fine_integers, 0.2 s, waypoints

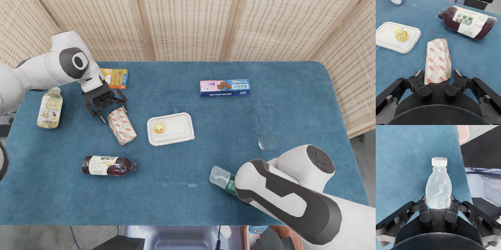R 339 -200 36, -18 23 -96, -91 32 25, 55. L 567 331 18, -46 -35 -82, -60 80 -1, 85. Camera 287 1 760, 35 3 -94, 12 -99 1
33948,-19993,3555,17649,-25348,-4591,5464,56681,33137,1797,8009,-24235,2586,8492

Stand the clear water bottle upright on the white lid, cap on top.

34790,-18930,6838,16703,-25501,-5057,1467,57225,33652,4589,8002,-24221,2568,8490
